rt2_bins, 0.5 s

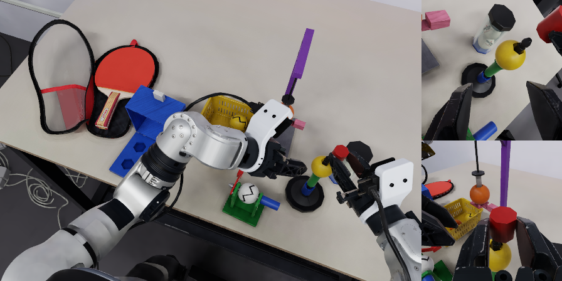R 378 -146 199, 70 70 -16, 70 -71 -2, 23. L 354 -77 165, 48 -63 -61, -46 -77 44, 50. Camera 74 -59 687, 43 21 -88, 44 -90 0

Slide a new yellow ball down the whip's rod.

0 130 134 129 128 128 128 255 128 128 128 128 128 128 105
